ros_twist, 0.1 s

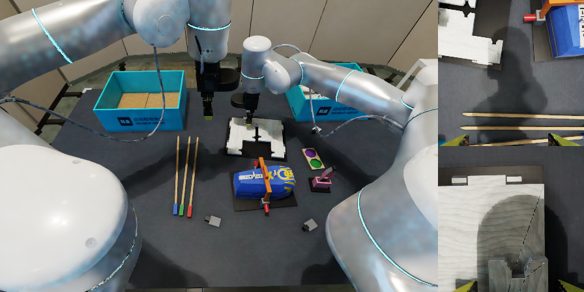R 848 -133 29, 0 0 -100, 99 -15 0, 62. L 642 60 281, 0 0 -100, -100 1 0, 63. Camera 141 35 736, 61 -2 -79, -3 -100 0

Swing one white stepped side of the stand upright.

right_twist: {linear: {x: 0.002, y: 0.016, z: 0.002}, angular: {x: -0.01, y: -0.01, z: -0.03}}
right_gripper: {position: 0.056}
left_twist: {linear: {x: 0.000, y: 0.000, z: 0.000}, angular: {x: 0.00, y: 0.00, z: 0.00}}
left_gripper: {position: 0.062}
